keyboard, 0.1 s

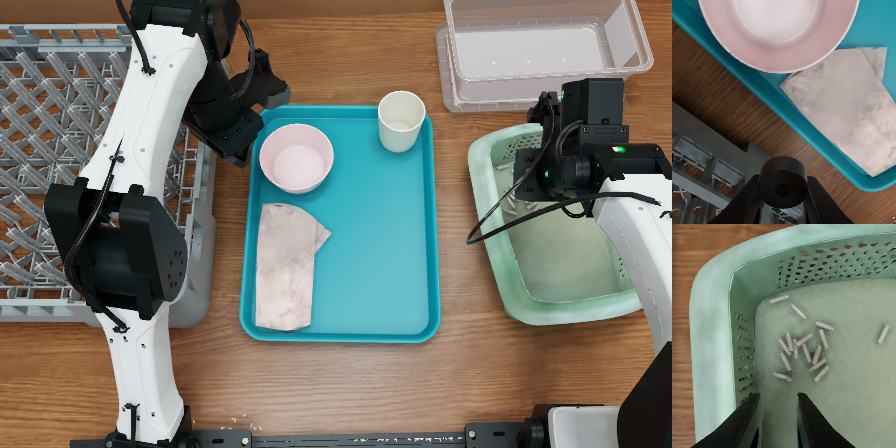R 269 732 355, 0 91 42, 100 0 -1, 17. L -147 710 380, 11 99 -13, 71 -17 -68, 21. Camera 868, -1 93 36, 100 1 0

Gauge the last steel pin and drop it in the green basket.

R> r8 s5 z11 L> d8 f10 s22 q3 j2 x21
